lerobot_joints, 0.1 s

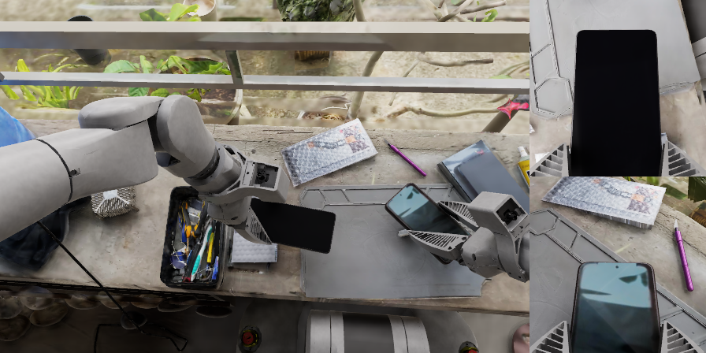R joints -46 -60 -36 -123 64 -59 -3, 518 -107 62, 44 43 -79, 70 -71 0, 73. L joints -50 38 155 -91 -57 2 -45, 499 186 97, -5 -31 -95, -99 14 0, 73. Camera 291 119 834, 37 10 -93, 7 -99 -8
{"right_j1.pos": -45.8, "right_j2.pos": -59.6, "right_j3.pos": -36.2, "right_j4.pos": -122.5, "right_j5.pos": 64.5, "right_j6.pos": -59.5, "right_j7.pos": -2.6, "right_grip.pos": 61, "left_j1.pos": -50.4, "left_j2.pos": 38.3, "left_j3.pos": 155.3, "left_j4.pos": -91.3, "left_j5.pos": -57.0, "left_j6.pos": 2.0, "left_j7.pos": -45.3, "left_grip.pos": 61}

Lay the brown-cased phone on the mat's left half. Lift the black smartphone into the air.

{"right_j1.pos": -42.7, "right_j2.pos": -57.3, "right_j3.pos": -40.3, "right_j4.pos": -123.1, "right_j5.pos": 60.8, "right_j6.pos": -60.3, "right_j7.pos": 0.6, "right_grip.pos": 51, "left_j1.pos": -51.0, "left_j2.pos": 38.8, "left_j3.pos": 155.6, "left_j4.pos": -91.9, "left_j5.pos": -56.7, "left_j6.pos": 2.3, "left_j7.pos": -44.7, "left_grip.pos": 53}
